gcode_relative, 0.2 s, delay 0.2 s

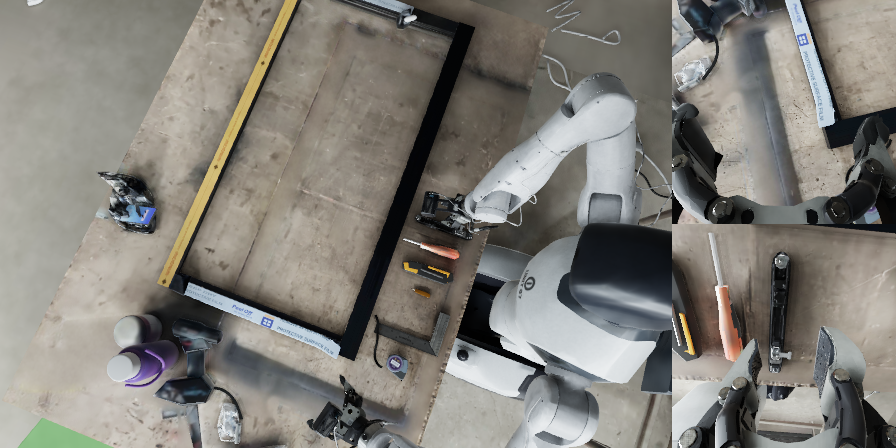R 318 -168 125, 26 4 -96, 13 -99 0, 48. L 482 433 259, 80 -18 -57, -23 -97 -2, 120. Camera 541 211 1451, 6 -17 -98, -94 -35 0

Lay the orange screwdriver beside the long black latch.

T1 G91 G1 X5.9 Y-9.3 Z6.8 A0.0 B0.0 C0.0 S48.5
